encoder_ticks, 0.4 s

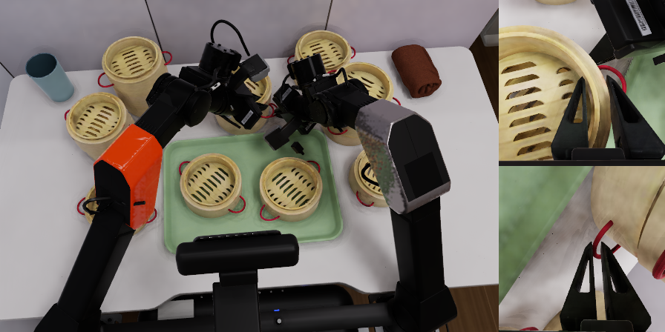R joints 22 129 -93 20 11 -113, 464 -110 30, 42 47 -78, 51 59 63, 7. L joints -35 147 -146 44 -20 18, 444 -61 89, 32 -67 -67, -90 -44 2, 17. Camera -31 -15 832, 41 -1 -91, -7 -100 -2
2298,3510,985,2271,2170,759,7,1653,3717,388,2545,1826,2257,17

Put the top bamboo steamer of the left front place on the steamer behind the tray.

2299,3510,985,2271,2170,759,0,1664,3623,556,2457,1810,2258,35
